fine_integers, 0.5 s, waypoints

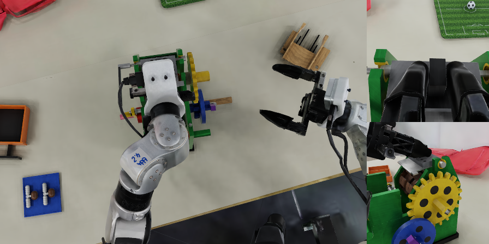R 317 -174 207, 55 83 11, 83 -55 -1, 81. L 423 1 193, 92 -12 -37, -13 -99 -1, 10. Camera 149 32 835, 24 -7 -97, -27 -96 0
31655,-17450,20706,-15259,-8028,-16877,8057,42275,80,19310,25459,-1741,17180,989

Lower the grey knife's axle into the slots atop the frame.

31654,-17444,20714,-15255,-8034,-16867,8122,42220,504,19260,24995,-1698,17843,0
